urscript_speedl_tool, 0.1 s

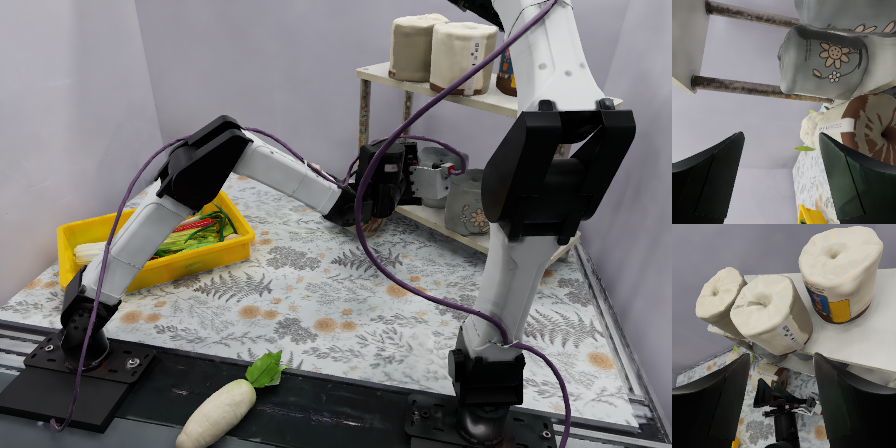R 234 92 789, 36 21 91, 82 39 -41, 62. L 99 400 900, 31 4 95, 16 98 -10, 74. Camera 597, 0 52 86, 100 0 0

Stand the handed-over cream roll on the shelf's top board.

speedl(in_tool([0.000, 0.000, 0.000, 0.00, 0.00, 0.00]), a=5) # right
rq_move(81) # right
speedl(in_tool([0.000, 0.008, -0.002, 0.00, 0.00, 0.00]), a=5) # left
rq_move(49) # left
